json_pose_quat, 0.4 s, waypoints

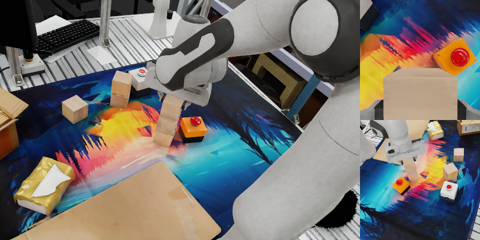R 450 -66 168, -1 -3 -100, -77 -64 2, 58. Camera -73 446 789, 50 -54 -68, -55 -80 23
{"arm": {"position": [0.450, -0.066, 0.168], "rotation": [0.014, 0.905, -0.424, 0.001], "gripper": 0.058}}

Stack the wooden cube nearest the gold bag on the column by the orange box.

{"arm": {"position": [0.447, -0.064, 0.168], "rotation": [-0.001, 0.906, -0.424, -0.004], "gripper": 0.051}}
